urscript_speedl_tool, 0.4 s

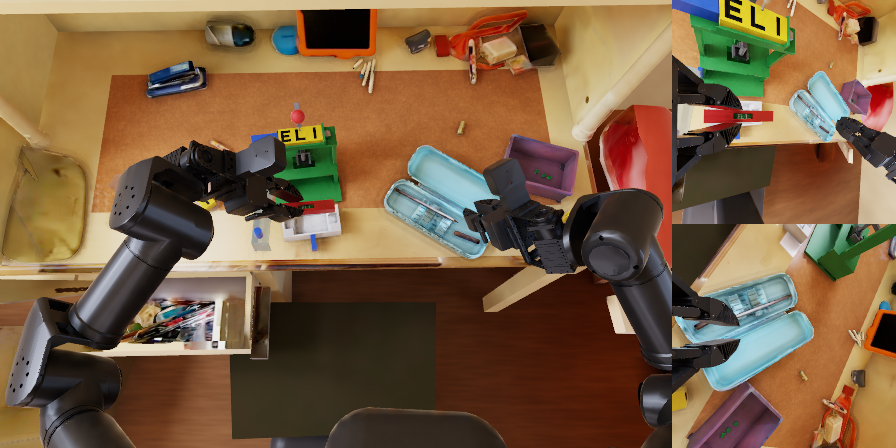R 265 903 339, -24 83 50, 85 -6 52, 17. L -76 850 332, 60 80 5, 9 0 -100, 19. Camera 974, 0 94 33, 100 0 0

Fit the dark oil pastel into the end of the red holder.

speedl(in_tool([-0.077, -0.039, -0.006, 0.61, -0.39, -0.89]), a=5) # right
rq_move(209) # right
speedl(in_tool([0.000, 0.000, 0.000, 0.00, 0.00, 0.00]), a=5) # left
rq_move(255) # left
